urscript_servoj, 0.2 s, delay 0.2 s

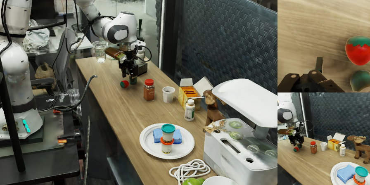R joints 18 17 4 -129 -3 146 -1, 505 206 65, 0 0 -100, -40 91 0, 63. Camera 229 -1097 745, 22 84 -50, 97 -24 1
servoj([0.3070, 0.3038, 0.0756, -2.2472, -0.0468, 2.5508, -0.0099])
rq_move(61)

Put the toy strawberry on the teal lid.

servoj([0.3375, 0.3190, 0.0937, -2.2622, -0.0656, 2.5744, 0.0612])
rq_move(60)
